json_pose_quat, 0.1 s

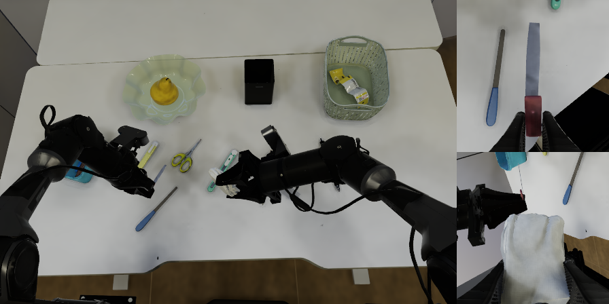R 245 43 199, -7 89 -45, -28 -45 -85, 37. L 253 222 131, -14 -36 -92, -40 -83 39, 10. Camera 8 1 887, 41 6 -91, 4 -100 -5
{"right": {"position": [0.245, 0.043, 0.199], "rotation": [0.513, -0.845, 0.104, 0.105], "gripper": 0.037}, "left": {"position": [0.253, 0.222, 0.131], "rotation": [0.196, 0.957, -0.213, -0.029], "gripper": 0.010}}

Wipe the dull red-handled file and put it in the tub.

{"right": {"position": [0.237, 0.045, 0.213], "rotation": [0.506, -0.849, 0.122, 0.089], "gripper": 0.000}, "left": {"position": [0.271, 0.259, 0.130], "rotation": [0.158, 0.969, -0.191, -0.015], "gripper": 0.000}}
